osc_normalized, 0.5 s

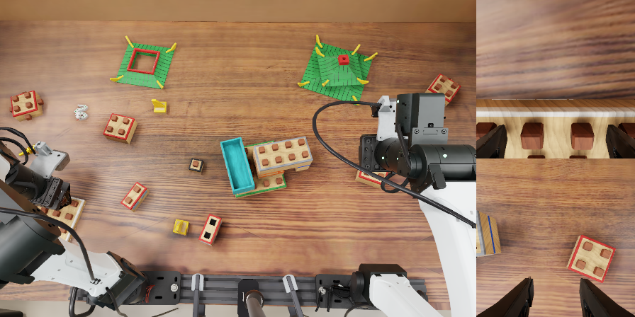R 268 -245 188, 47 0 -88, 3 -100 1, 31. L 199 466 31, 0 0 -100, -22 -98 0, 67. Camera -7 14 837, 36 2 -93, 2 -100 -1

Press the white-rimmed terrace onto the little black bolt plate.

[0.000, 0.000, 0.000, 0.000, 0.000, 0.000, 0.34, -0.002, -0.001, -0.002, -0.002, 0.004, 0.001, 0.43]
